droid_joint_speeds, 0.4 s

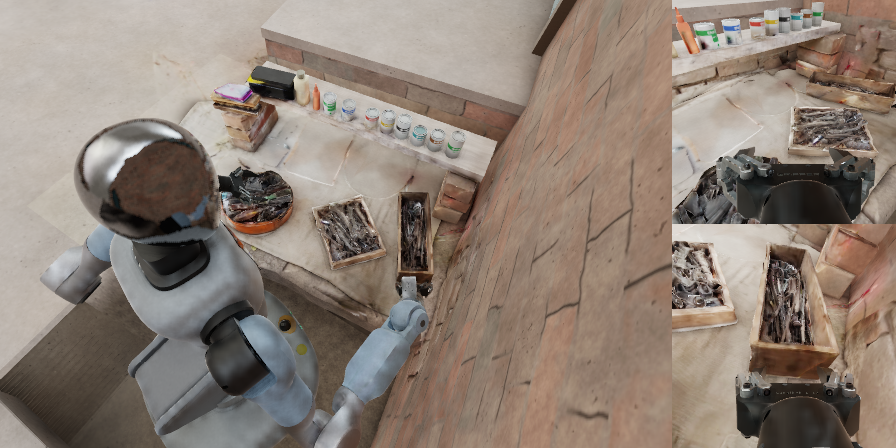R joints -52 61 14 90 -9 -29 -35, 557 -185 59, 60 37 -71, 71 -66 26, 74. L joints 107 -79 -73 -137 -16 35 41, 304 329 245, 79 -21 -57, -26 -96 -1, 104. Camera 36 -417 1273, 31 41 -86, 79 -61 0

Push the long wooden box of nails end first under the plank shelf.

[0.02, 0.04, 0.01, -0.02, -0.05, -0.01, -0.02, 0.31, 0.00, 0.00, 0.00, 0.00, 0.00, 0.00, 0.00, 0.00]
